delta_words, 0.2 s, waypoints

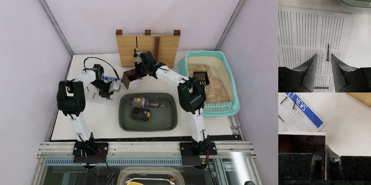R -44 827 634, -56 64 52, 80 25 55, 3. L -227 910 522, 49 87 -4, -10 0 -100, 29. Camera 949, -3 86 51, 100 3 0

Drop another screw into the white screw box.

R close 3 L left 11 down 11 near 4 tipnear 1 cw 1 tipleft 2 close 1
